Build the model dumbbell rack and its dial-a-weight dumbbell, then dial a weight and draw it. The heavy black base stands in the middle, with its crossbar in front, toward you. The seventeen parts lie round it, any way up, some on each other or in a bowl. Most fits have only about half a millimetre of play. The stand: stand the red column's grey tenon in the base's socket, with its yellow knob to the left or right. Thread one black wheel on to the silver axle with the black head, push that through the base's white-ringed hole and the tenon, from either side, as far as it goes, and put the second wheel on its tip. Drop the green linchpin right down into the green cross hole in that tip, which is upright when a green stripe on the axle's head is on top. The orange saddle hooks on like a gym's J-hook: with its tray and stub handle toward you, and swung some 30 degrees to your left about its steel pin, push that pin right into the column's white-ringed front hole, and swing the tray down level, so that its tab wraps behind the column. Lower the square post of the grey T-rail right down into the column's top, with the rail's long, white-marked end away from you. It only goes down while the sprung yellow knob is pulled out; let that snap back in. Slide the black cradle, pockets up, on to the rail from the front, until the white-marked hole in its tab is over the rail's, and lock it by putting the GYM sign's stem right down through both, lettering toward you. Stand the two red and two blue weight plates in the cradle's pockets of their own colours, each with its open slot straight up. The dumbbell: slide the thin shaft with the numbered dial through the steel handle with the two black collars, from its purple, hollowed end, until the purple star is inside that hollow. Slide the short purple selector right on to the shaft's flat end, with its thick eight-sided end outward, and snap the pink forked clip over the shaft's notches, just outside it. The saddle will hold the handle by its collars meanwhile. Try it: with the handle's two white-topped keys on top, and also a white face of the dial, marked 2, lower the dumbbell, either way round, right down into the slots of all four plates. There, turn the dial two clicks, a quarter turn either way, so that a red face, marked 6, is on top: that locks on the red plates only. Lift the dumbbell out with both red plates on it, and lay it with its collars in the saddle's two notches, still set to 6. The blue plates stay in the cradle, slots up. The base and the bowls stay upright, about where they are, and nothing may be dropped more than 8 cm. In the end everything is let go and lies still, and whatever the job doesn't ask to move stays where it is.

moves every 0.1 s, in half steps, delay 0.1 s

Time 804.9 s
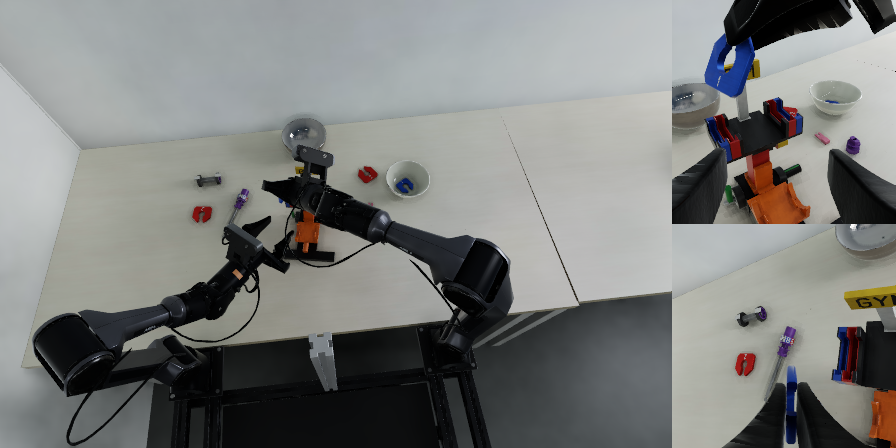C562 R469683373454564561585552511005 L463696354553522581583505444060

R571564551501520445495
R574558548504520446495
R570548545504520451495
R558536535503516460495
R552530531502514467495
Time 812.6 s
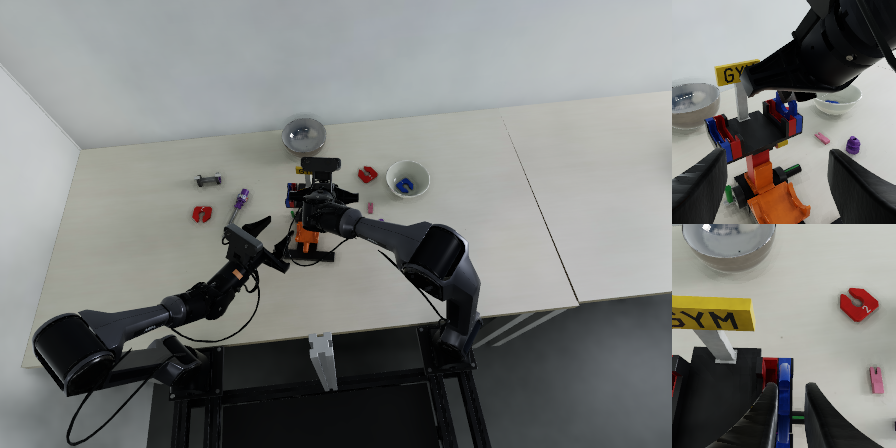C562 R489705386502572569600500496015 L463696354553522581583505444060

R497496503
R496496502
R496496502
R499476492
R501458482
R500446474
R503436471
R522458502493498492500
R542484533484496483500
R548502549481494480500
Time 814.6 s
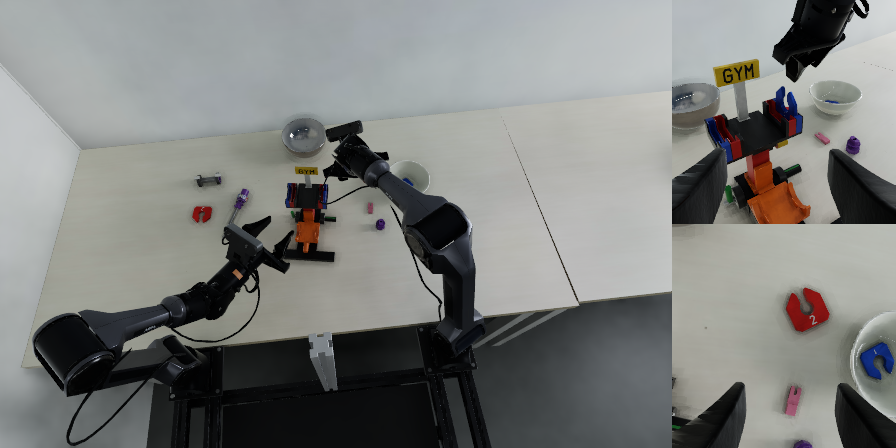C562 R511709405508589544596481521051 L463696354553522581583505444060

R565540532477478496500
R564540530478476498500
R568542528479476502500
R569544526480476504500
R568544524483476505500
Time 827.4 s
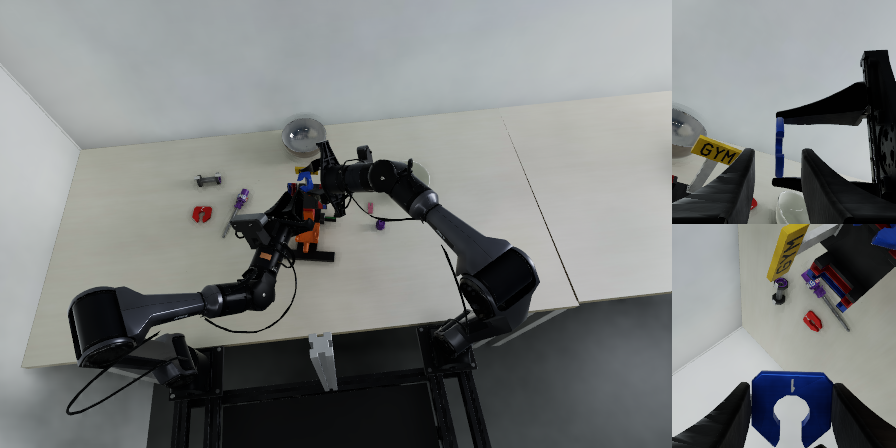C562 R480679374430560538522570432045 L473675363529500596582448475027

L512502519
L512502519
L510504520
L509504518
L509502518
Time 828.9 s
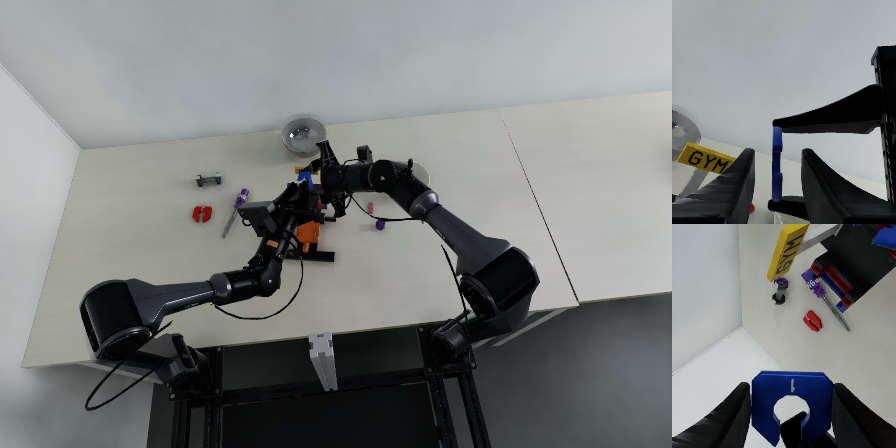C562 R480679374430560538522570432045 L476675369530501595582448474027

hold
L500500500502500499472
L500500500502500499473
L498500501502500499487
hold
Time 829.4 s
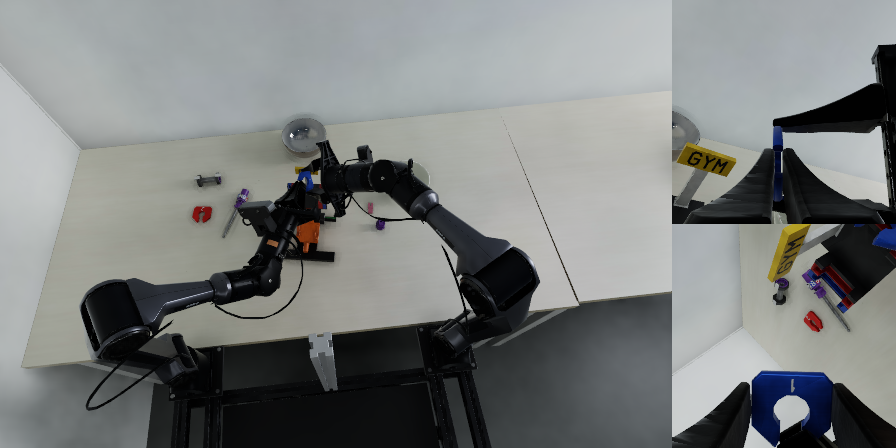C562 R480679374430560539522570432045 L476675369531501595582448474005

hold
hold
hold
hold
hold
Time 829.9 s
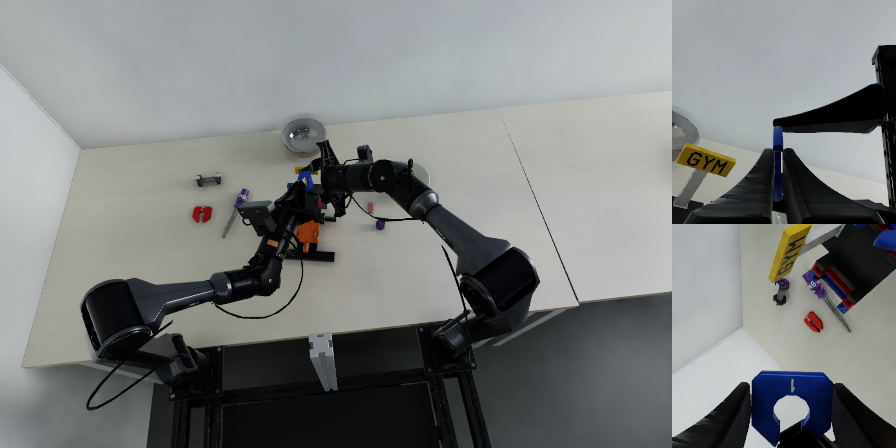C562 R480679374430560539522570432045 L476675369531500595581448474005

hold
R500502500500500500516
R500502500500500500516
R500502500500500500514
hold
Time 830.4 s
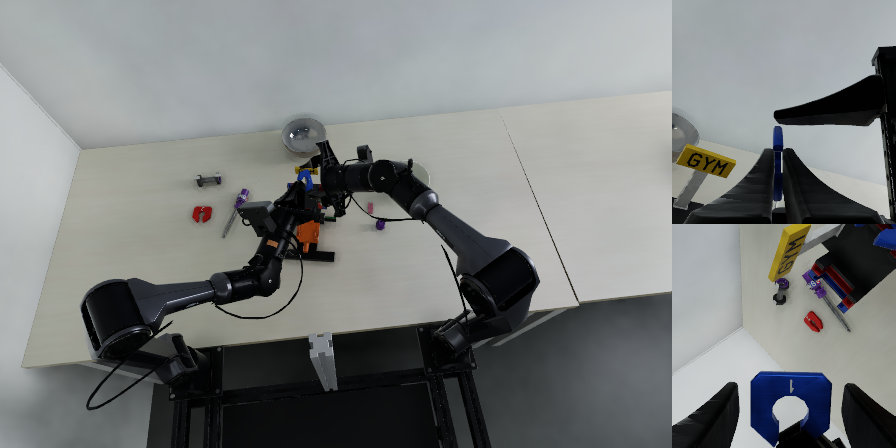C562 R480679374430560539522570432060 L476675369530500595581448474005

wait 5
R518490492
R534476484
R547468477
R554468474
R542504498512498487500
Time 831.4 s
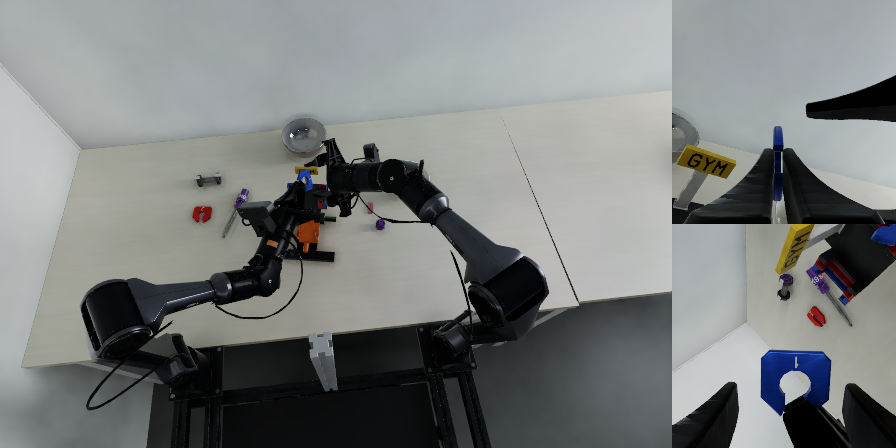C562 R484674372429558539521571433060 L476675369530500595581448474005

R531540522525496477500
R524564538535496470500
R521568545541496468500
R517564543541494468500
R517560541540492466500
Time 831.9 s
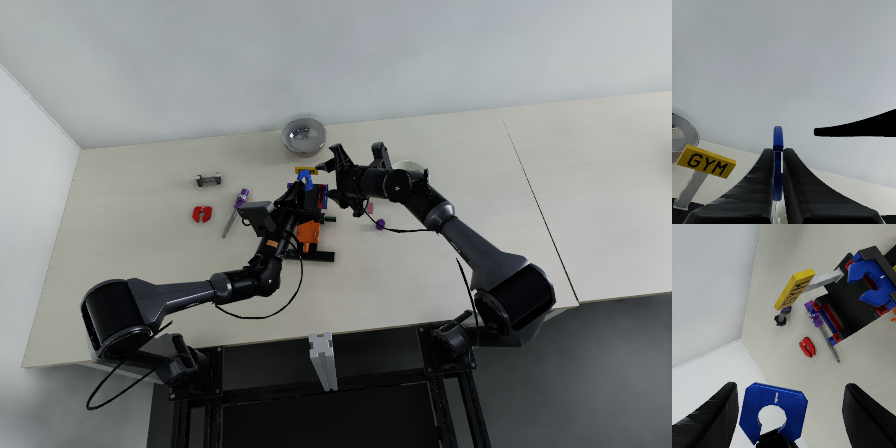C562 R490681376436559550535580450060 L476675369530500595581448474005

R515556537540490466500
R514554533540488466500
R513550527540486466500
R512548523540486466500
R508542518540484466500
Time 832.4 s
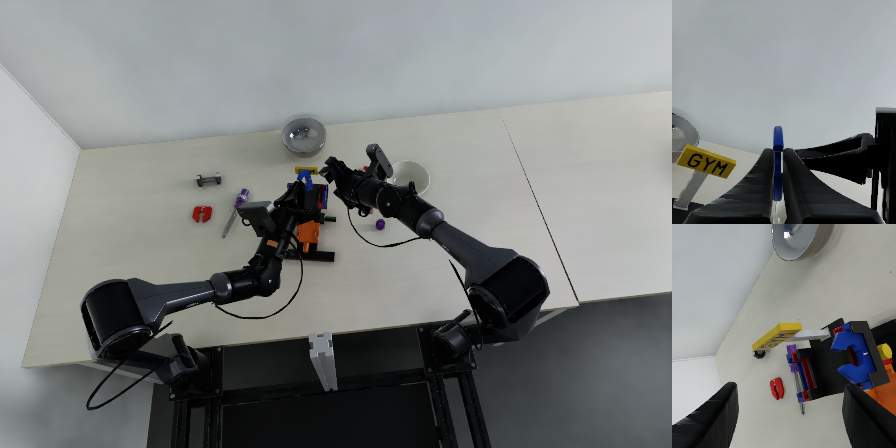C562 R493689381443557560553581473060 L476675369530500595581448474005

R507540517540484466500
R505536511541482468500
R504534509541482468500
R500530504539480469500
R498528501538478471500
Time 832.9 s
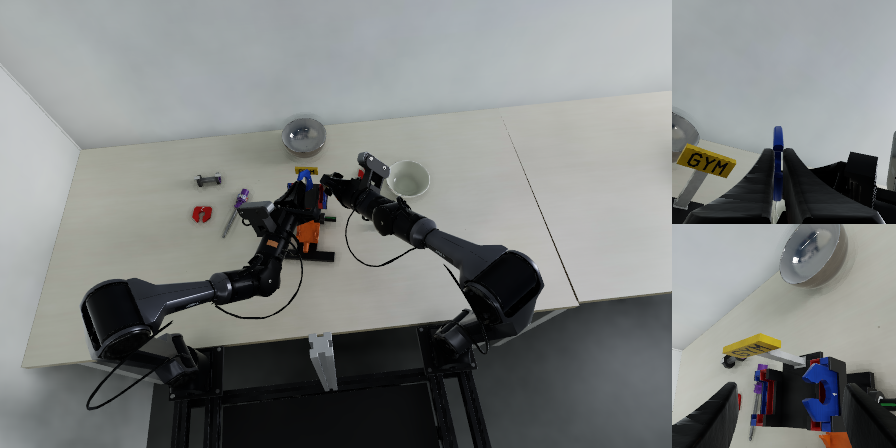C562 R494695383448551568571570502060 L476675369531500595581448474005

R494526496538478471500
R492524490538476471500
R490522487540476471500
R489520483541474473500
R488518481537476474500 L515474494500510494495
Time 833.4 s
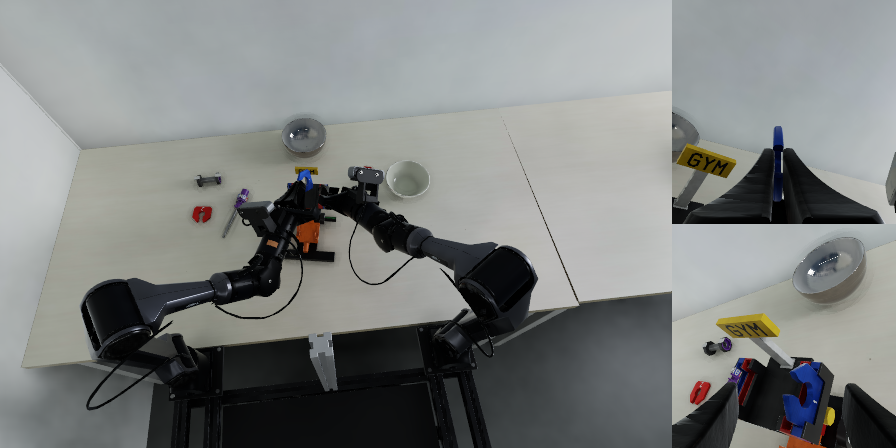C562 R494699381446542573581550532060 L476675369531500595581448474005

R485514480534476477500 L528446489501520487495
R488512481527480482500 L536434487502524484495
R486512477527480482500 L543420483502530484495
R485514474529480482500 L547418478501534487495
R486512476525482483500 L542428481502532488495
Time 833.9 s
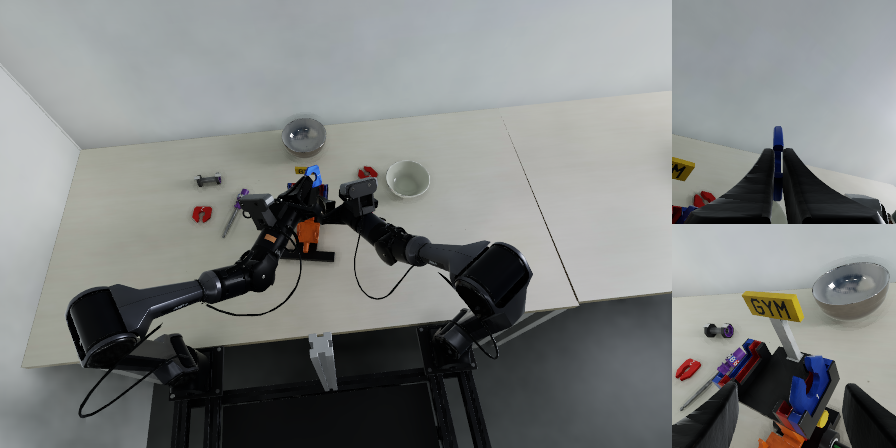C562 R491701377440534573580531552060 L482665367545499589572442463005

R485512469528478484500 L547432477498534496495
R484510461532474483500 L551434472496538502495
R480510452536470483500 L552450474493540514495
R479510444538470482500 L546468481489536522495
R484508461527478487500 L532500493484528530495
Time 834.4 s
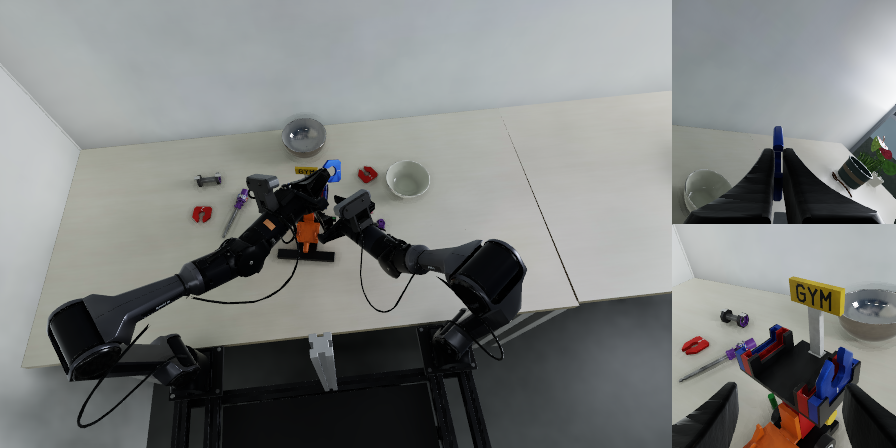C562 R489702370432526569572509568060 L492656363566505575563442448005

R491506478514488492500 L519522505480520536495
R494506492506494498500 L503540518479510539495
R498508494 L494556528478502541495
R498508496 L482564535476498542495
R498508494 L475566540475492540495
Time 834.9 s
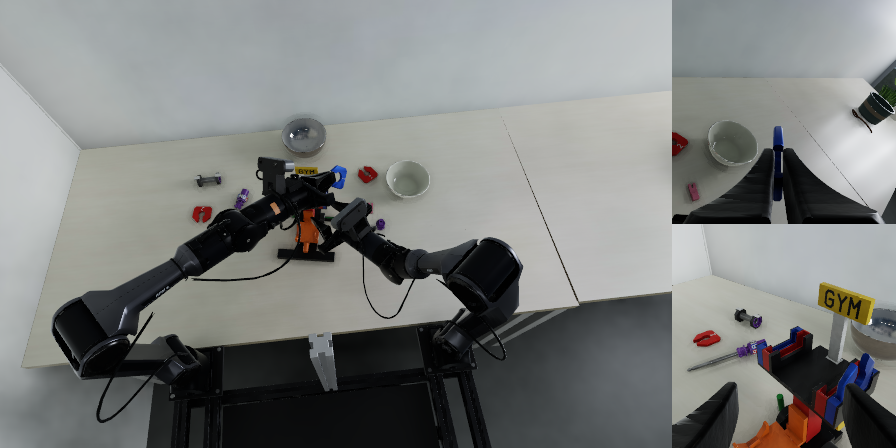C562 R487701368429523567569502572060 L493662365567531567572452450005

R498508496 L466566544477488538495
R499506498 L459566547478486537495
L471542534486490525495
L468540533488488524495
L461542536486484525495
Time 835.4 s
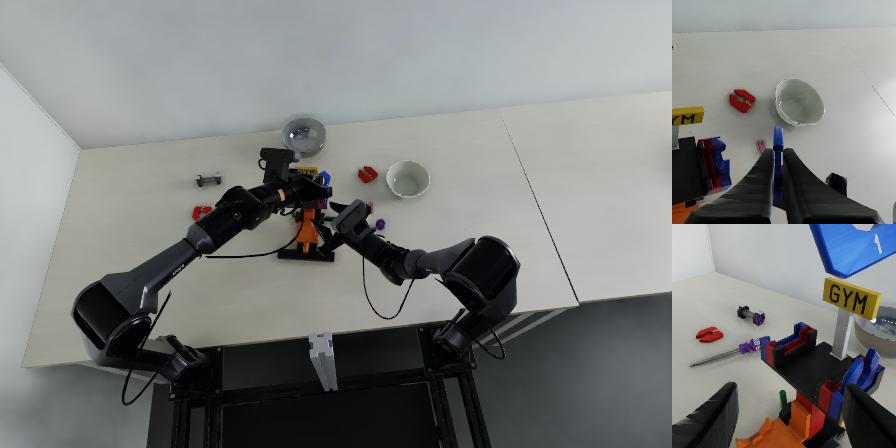C562 R487702367429523566568502573060 L485676373550558564587466463005

L469534530489486520495
L462540533488484522495
L455544538486482525495
L463534530489484522495
L456540531488482522495
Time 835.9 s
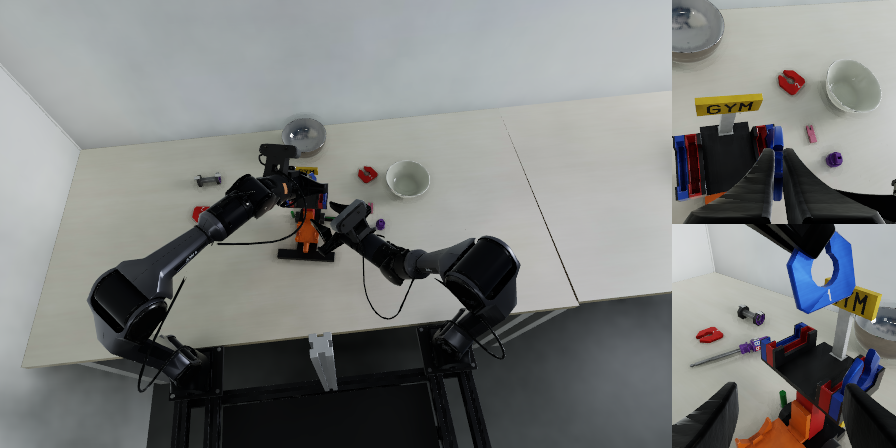C562 R487702367429523566568502573060 L478685379534570563594478474005

L455538532488482522495
L460534529491484521495
L461530527492484518495
L466524523493486516495
L470520521495488513495
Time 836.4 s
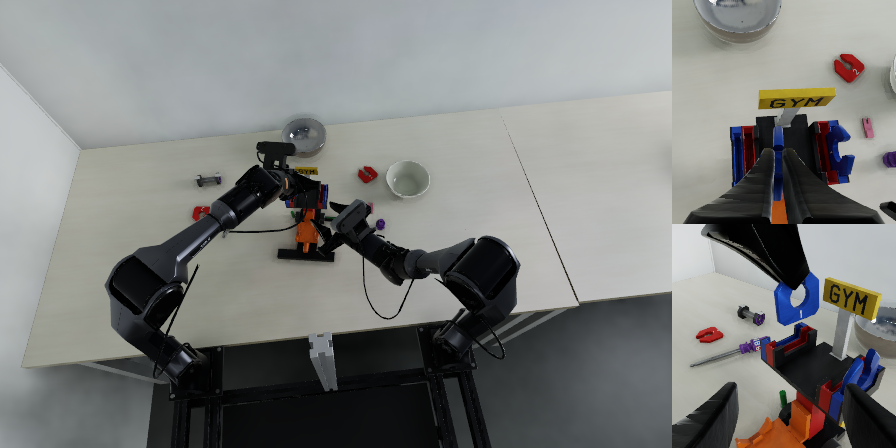C562 R487702367429523566568502573060 L469694384515579559599492486005

L475516517494490511495
L478514515496490510495
L484510513497492508495
L487506510500494504495
L492506507
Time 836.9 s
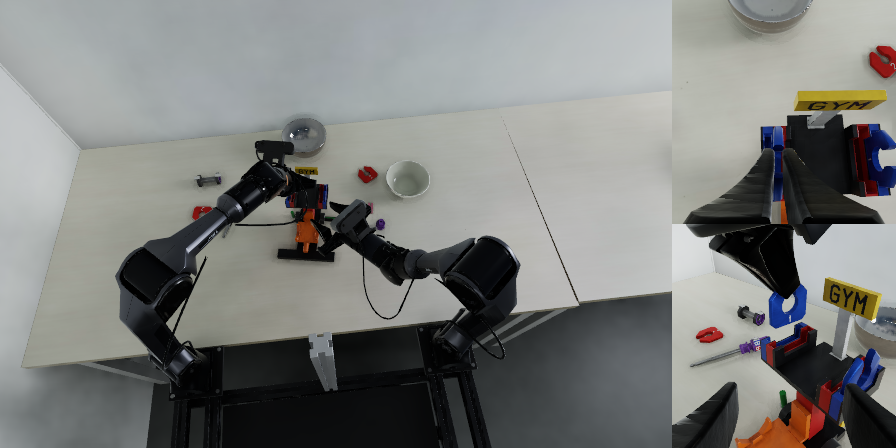C562 R487702367429523566568502573060 L465697386507582557600498491005

L496510506
L500514504
L502516504
L502510506
L502506506
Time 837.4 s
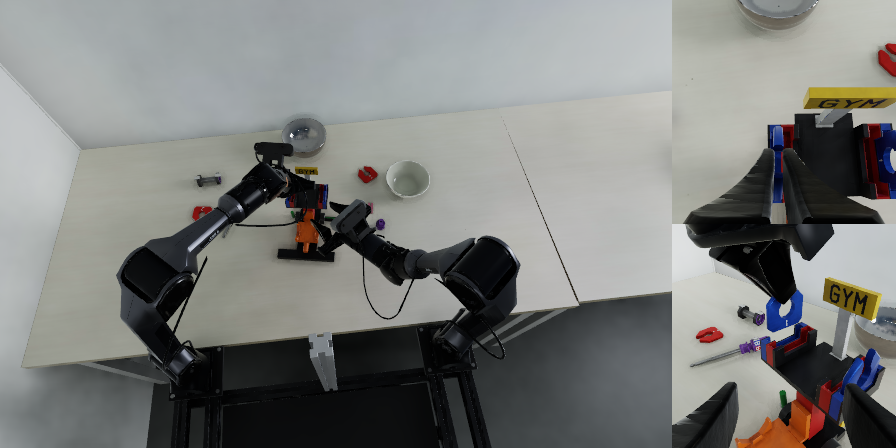C562 R487702367429523566568502573060 L464699386505583556600499492005

L504502505
L504502505
L502500506
L502502506
L504502505
hold
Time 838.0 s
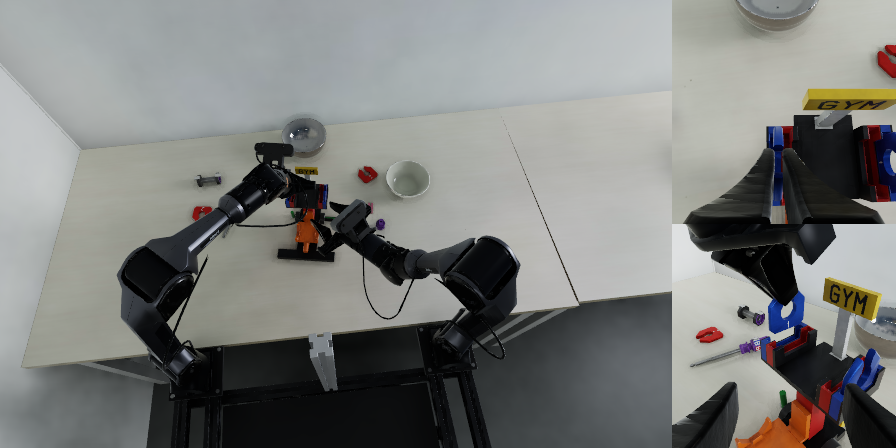C562 R487702367429523566568502573060 L464699387505582557600499492005

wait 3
L497502497497498499495
L495506493
L496510495
L498512494
L501508497
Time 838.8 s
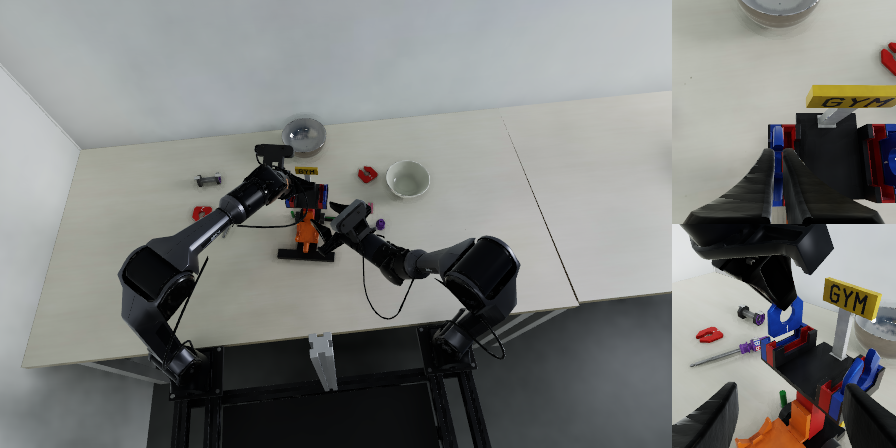C562 R487702367429523566568502573060 L464701386505583556600499493005

L502508499
L500504500
hold
hold
hold
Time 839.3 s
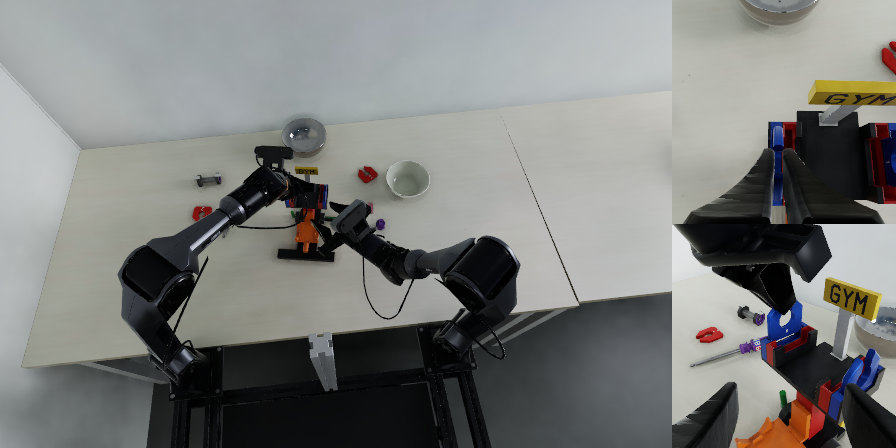C562 R487702367429523566568502573060 L464702386505582556600498493005

L501506497
L502510499
L500512500
L500514500
L500514500
L500514500
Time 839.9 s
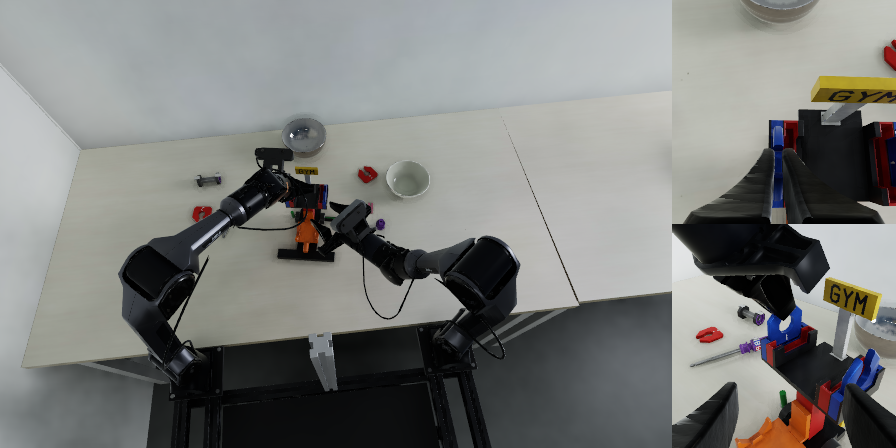C562 R487702367429523566568502573060 L464704386505582556600498493005

L500510500
L500506500
hold
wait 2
L500502500500500500514
L500502500500500500509
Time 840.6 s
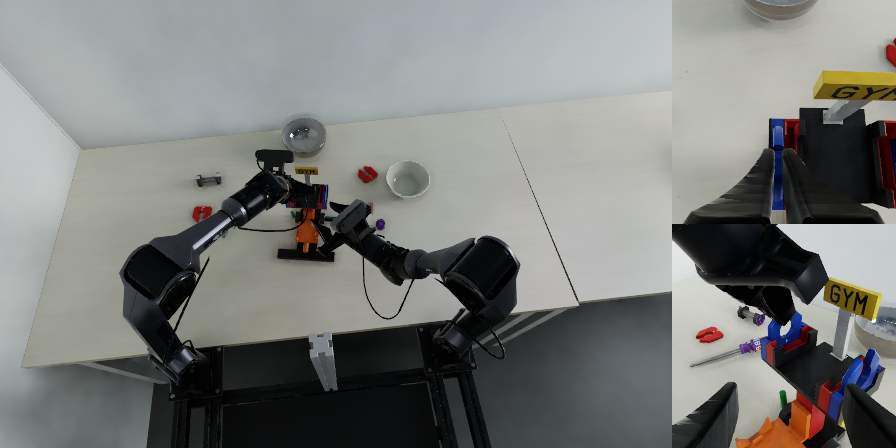C562 R487702367429523566568502573060 L464705387505582556600498493006

L500500500500500500505
hold
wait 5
L499482492
L499462483
L498446475
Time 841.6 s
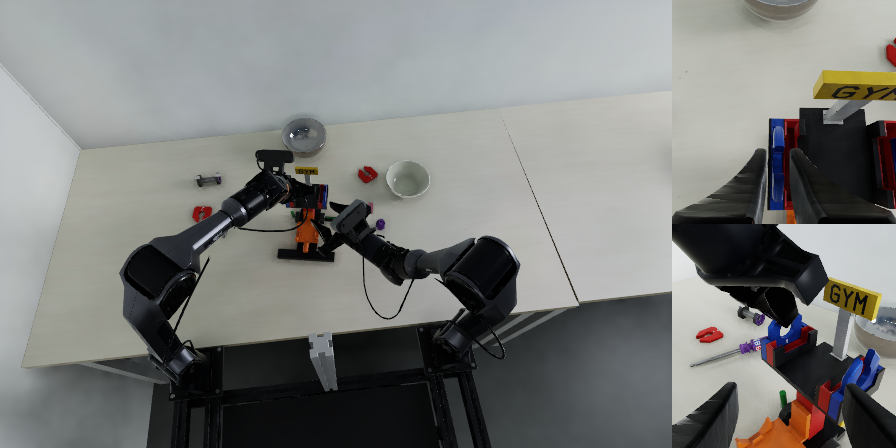C562 R487702367429523566568502573060 L464705386505582556600499493013

L499432472
L479462491494500502500
L456498509489498505500
L440524522484498509500
L446528522486496508500
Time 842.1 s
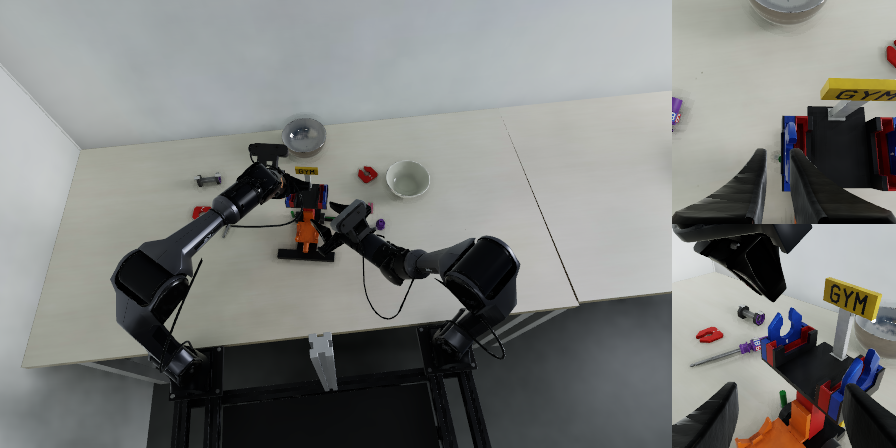C562 R487702367429523566568502573060 L459699385503584554600500494013

L447532519486498508540
L444534521485496506540
L436538522483496507540
L450528516485498506526
L449528512484498504513
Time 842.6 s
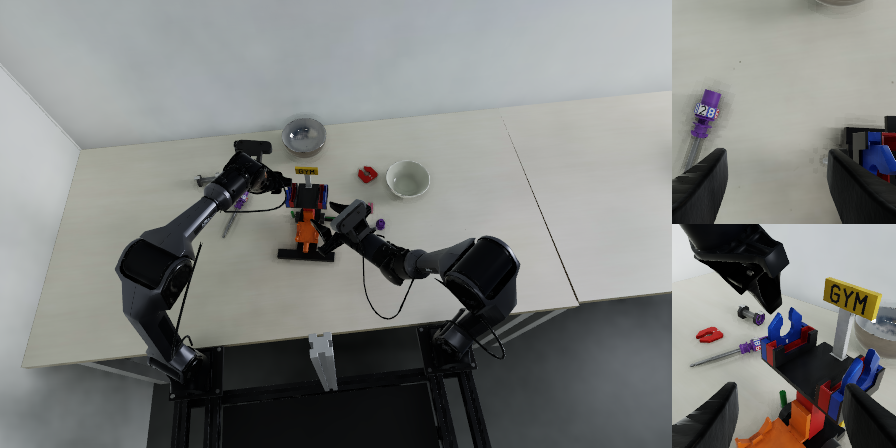C562 R487702367429523566568502573060 L446707391496589546600506497064

L444530512484498504500
L437538515482498503500
L448530511486498502500
L447528507486500502500
L442530506485500500500
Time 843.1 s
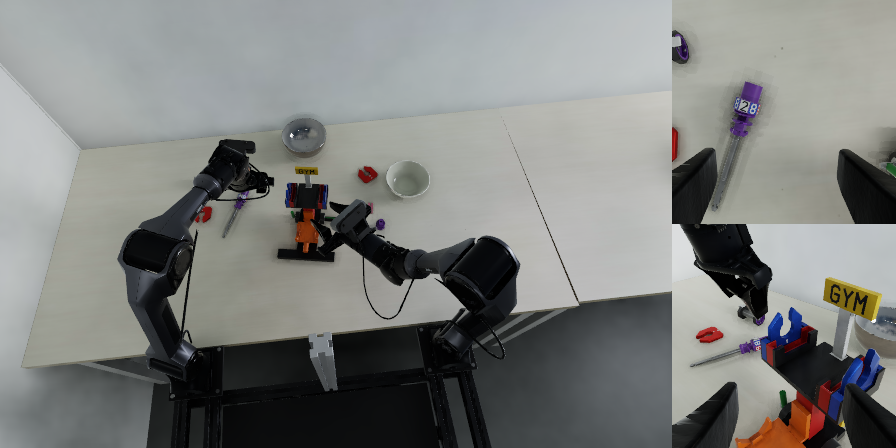C562 R487702367429523566568502573060 L434714394492593537600509498072

L434536508482498499500
L450528505487498499500
L449528502487498499500
L444530499486500497500
L435536501483500496500
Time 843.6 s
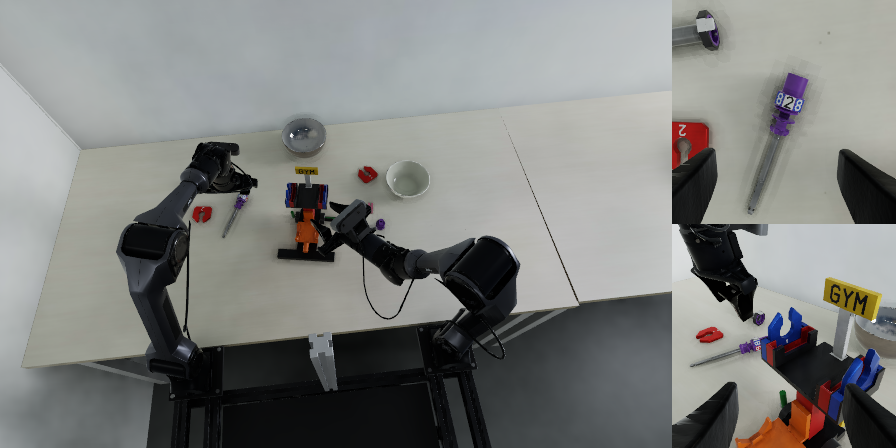C562 R487702367429523566568502573060 L421721395491596528600509498072

L447528498487500495500
L448528495487500495500
L444530495486500493500
L439532495486500493500
L449526493489500494500
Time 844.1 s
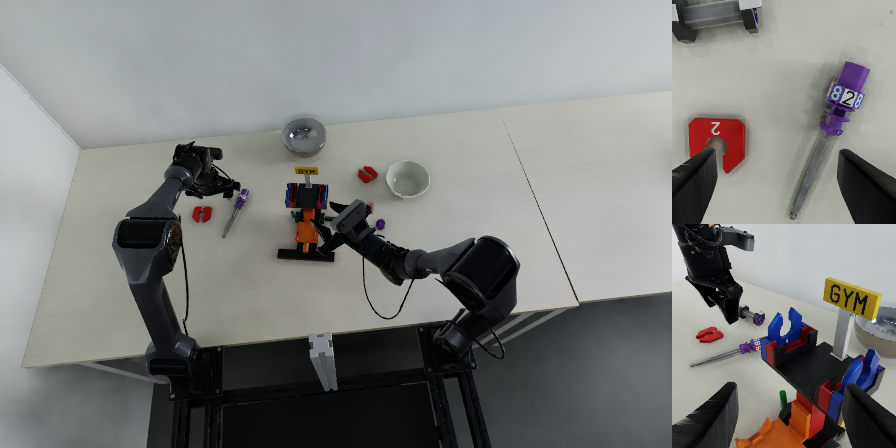C562 R487702367429523566568502573060 L408729395494598519600507499072

L458522491491500493500
L467518492491500493500
L473516492493500492500
L477514492493500492500
L480510493495500493500
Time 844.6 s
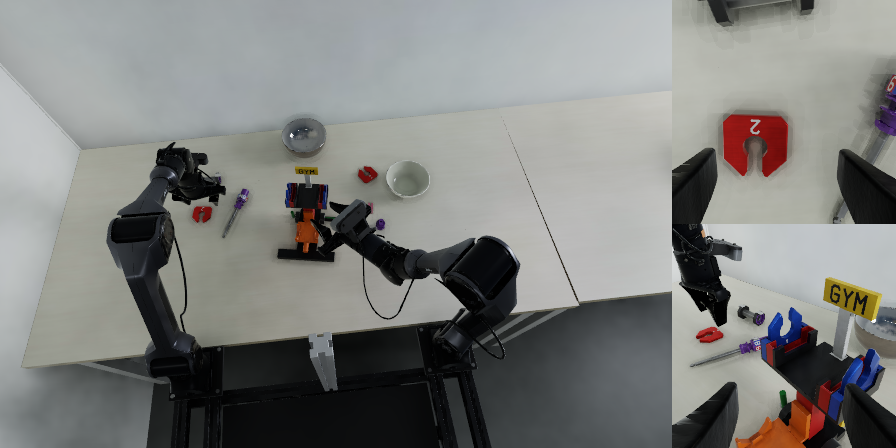C562 R487702367429523566568502573060 L398734393497599513600503499072

L485506495495502493500
L490504496496502495500
L492504497496500495500
L492504497496500495500
L492504497496500495500
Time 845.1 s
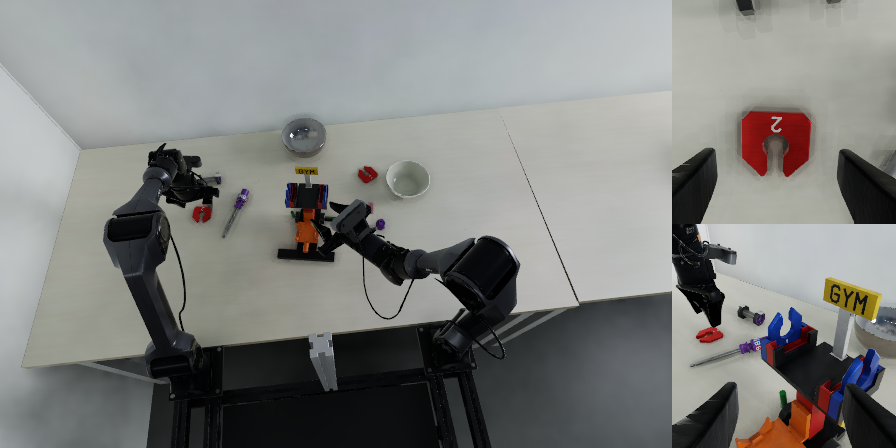C562 R487702367429523566568502573060 L394736393498599511600502499072

L496502495
hold
L506496498
L506496500
L506496500
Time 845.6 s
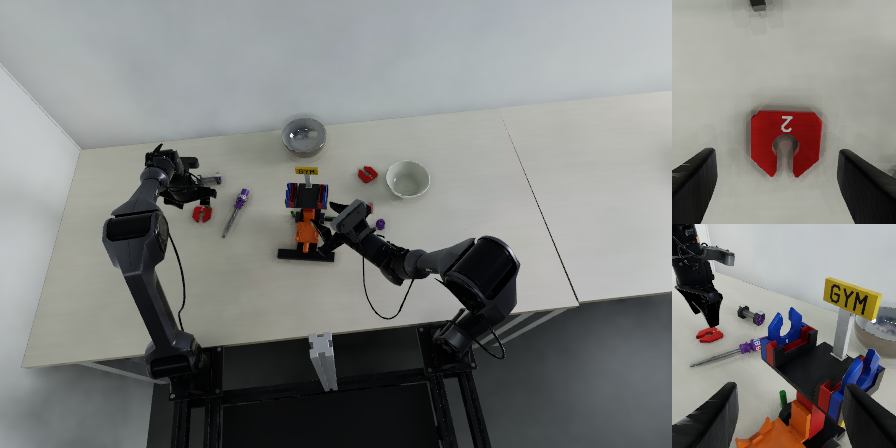C562 R487702367429523566568502573060 L393737392499600510600501499072

L506498498
L504498498
hold
hold
hold
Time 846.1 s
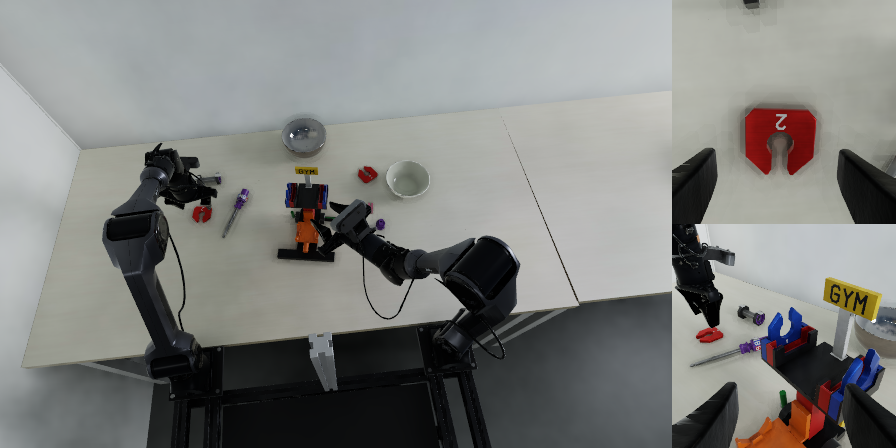C562 R487702367429523566568502573060 L393737392500600509600500499072

hold
L503510501
L505522502500502500500
L505534502
L505540502
L503532503
L503528503
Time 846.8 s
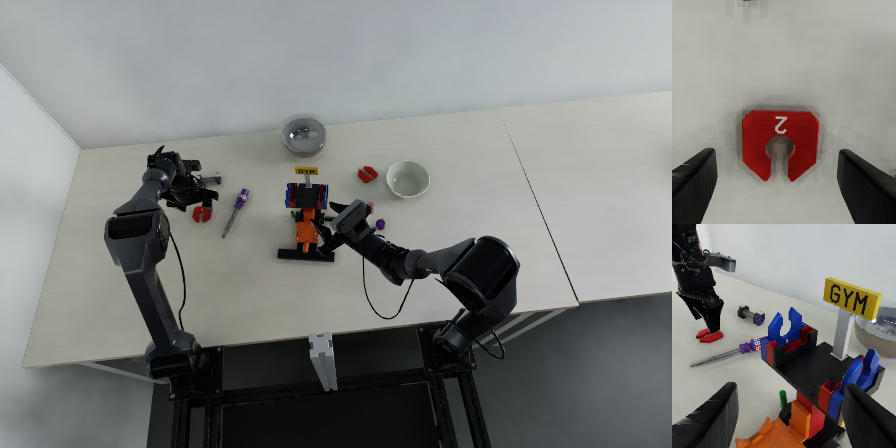C562 R487702367429523566568502573060 L393741392501600508600500499072

L503526503
L503526503
L503522503
L503520503
L503522503
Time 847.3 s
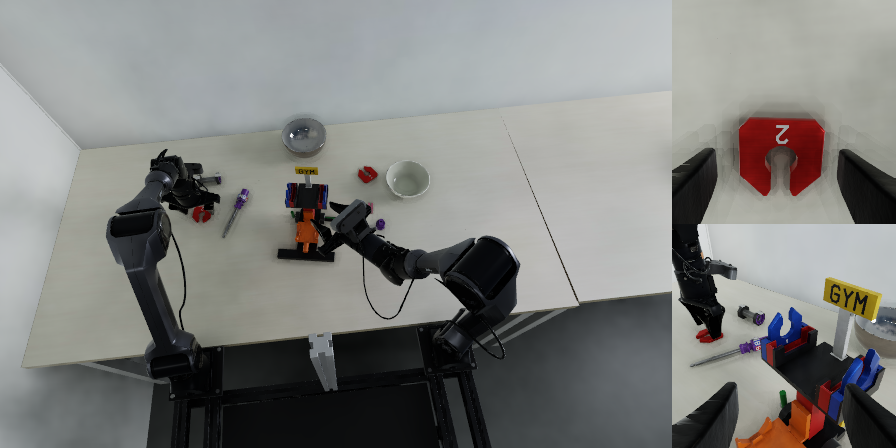C562 R487702367429523566568502573060 L393744392501600508600500499072

L503524503
L504524500
L504518500
L504512500
L505508502
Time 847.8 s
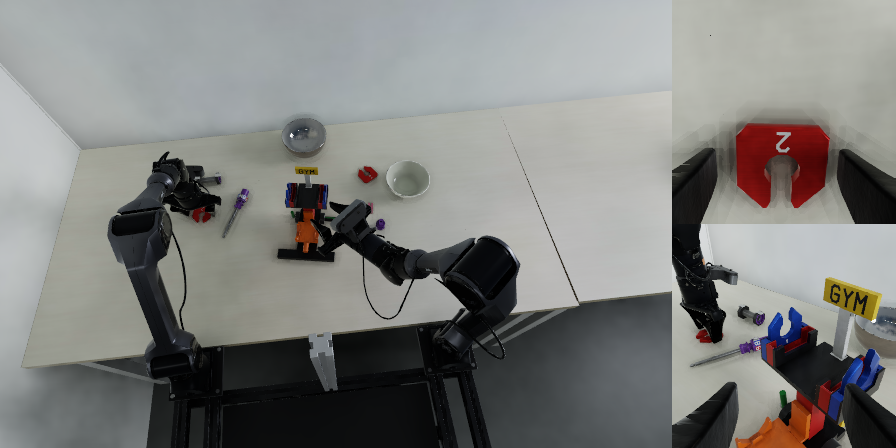C562 R487702367429523566568502573060 L393747392501600508600500499072

L505508502
L505508502
L504508500
L504504500
L502502499
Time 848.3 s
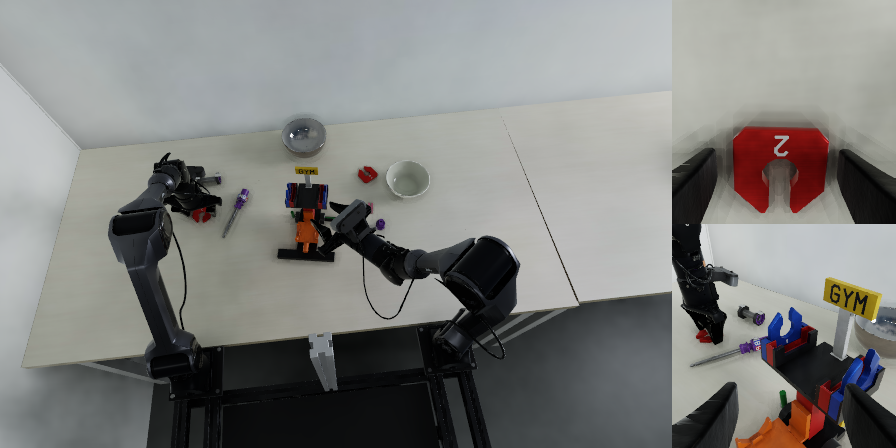C562 R487702367429523566568502573060 L394748392500600509600500498072

hold
hold
L500500500502502499460
L500500500502502499460
L498498501500502500460
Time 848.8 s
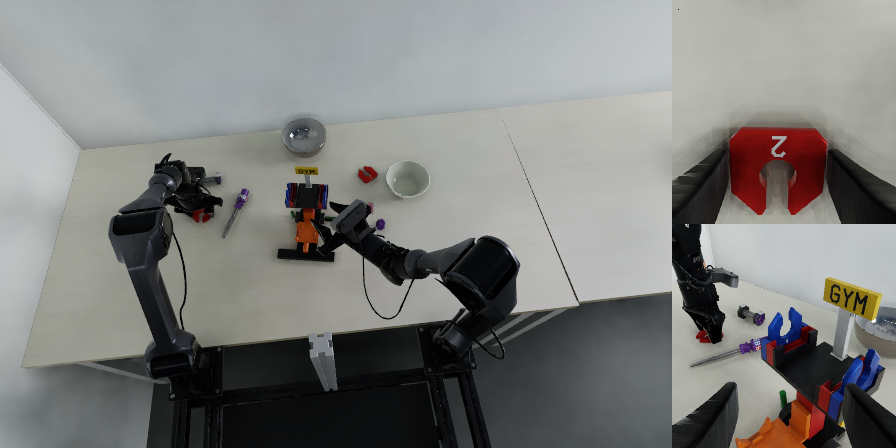C562 R487702367429523566568502573060 L394748392501600509600500498056

L498498501500500500460
L498498501500500500460
L498498501500500500460
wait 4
L498482501
L498466501
L500452500
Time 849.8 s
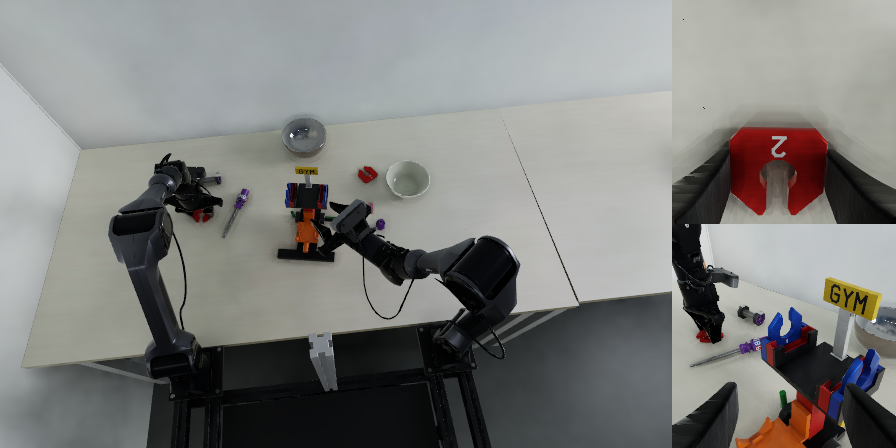C562 R487702367429523566568502573060 L394748392501600509600499497054

L500442500
L528458489502492499490
L554476478502488499490
L577492466499482498490
L563500474500488500490
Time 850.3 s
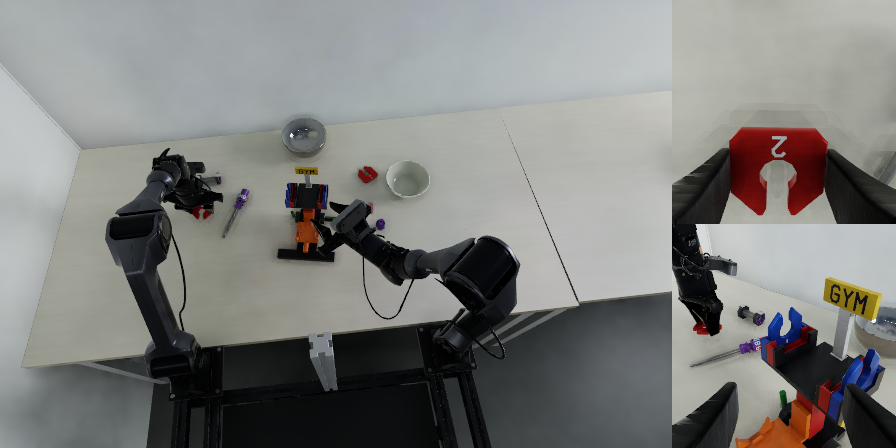C562 R487702367429523566568502573060 L400741389502600508600498502054

L560500473501486502490
L561498469503486503490
L568498459503482503490
L552496470503488501490
L549498467503488501490
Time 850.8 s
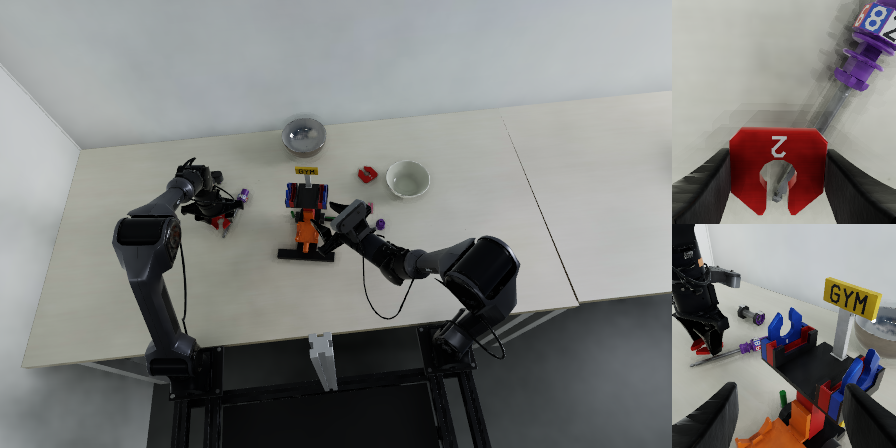C562 R487702367429523566568502573060 L413742382501600507599498511054

L551498460504486500490
L561500449505484502490
L548500463503488503490
L543500463503488501490
L538500461504488500490
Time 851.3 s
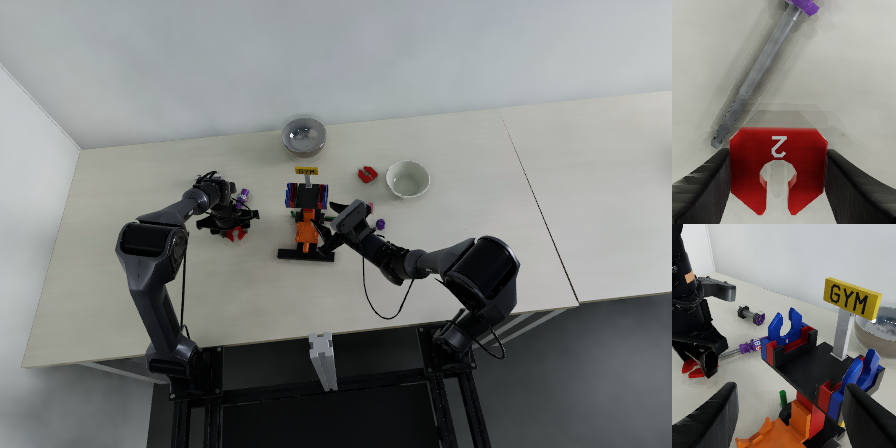C562 R487702367429523566568502573060 L424743374500600507598499520054

L536500457504488500490
L532500463504490500490
L526500470504492500490
L518498482505496502490
L510506492
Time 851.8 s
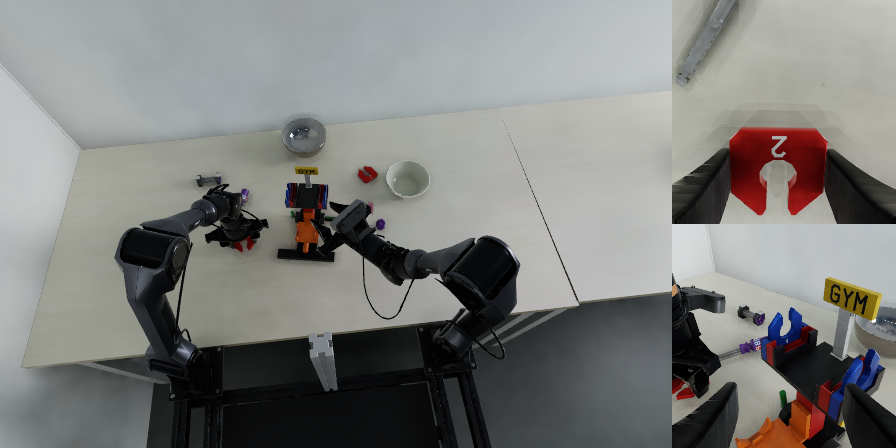C562 R487702367429523566568502573060 L431743365500600507596498528054

L502512499
L498516501
L498518501
L499520498
L498522496
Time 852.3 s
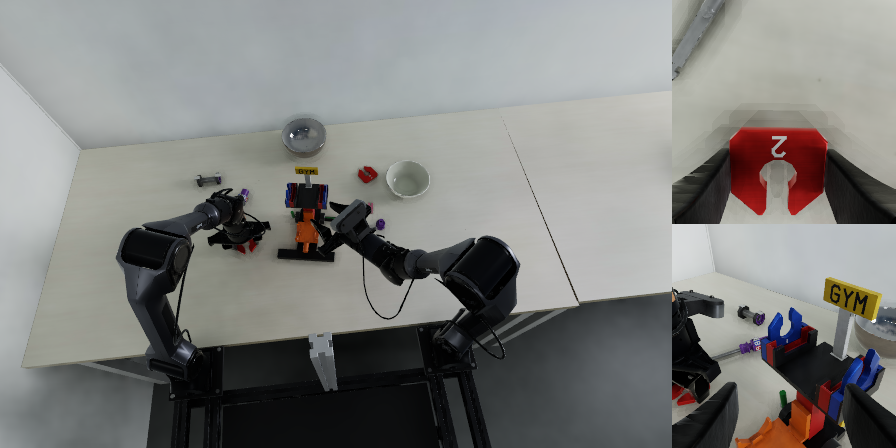C562 R487702367429523566568502573060 L431745366499600509596498529054

L498520496
L498516496
L499510498
L499508498
L499506498
